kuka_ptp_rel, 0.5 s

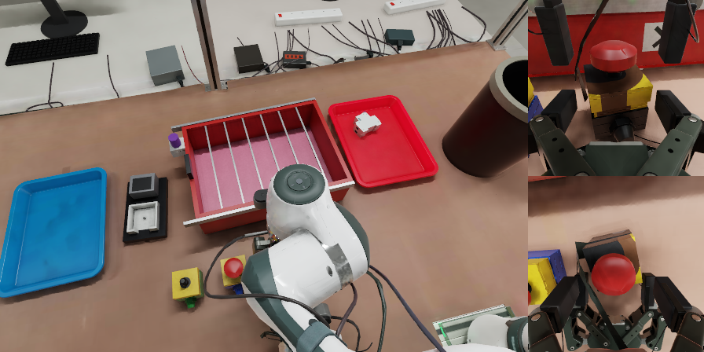R joints -52 -47 105 -127 57 124 22, 301 -90 88, 0 0 -100, -8 -100 0, 82. L joints -89 50 5 -102 89 111 -151, 293 -88 47, 96 -9 -26, -10 -99 -1, 83. Camera 143 -7 790, 47 -10 -88, -22 -98 -1

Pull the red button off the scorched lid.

R: PTP_REL {A1 0.00, A2 0.00, A3 0.00, A4 0.12, A5 0.04, A6 -0.30, A7 0.00}
R: GRIP(78.6)
L: PTP_REL {A1 -0.01, A2 -0.06, A3 -0.02, A4 -0.12, A5 0.01, A6 -0.03, A7 -0.11}
L: GRIP(78.6)
